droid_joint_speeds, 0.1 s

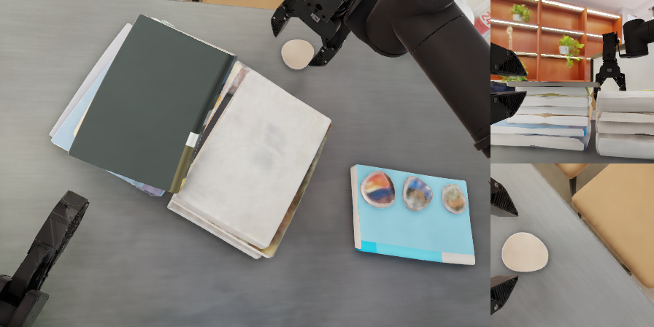R joints -52 -10 47 -52 -122 21 -82, 548 -99 35, 7 -3 -100, -65 -76 -2, 73. L joints 53 34 9 -107 -73 -19 42, 257 258 113, 88 -47 0, 0 0 -100, 21. Camera 144 196 733, 26 -25 -94, -6 -97 24

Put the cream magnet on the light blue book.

[-0.14, 0.13, 0.06, 0.51, 0.01, 0.19, 0.19, 0.32, 0.00, 0.00, 0.00, 0.00, 0.00, 0.00, 0.00, 0.80]
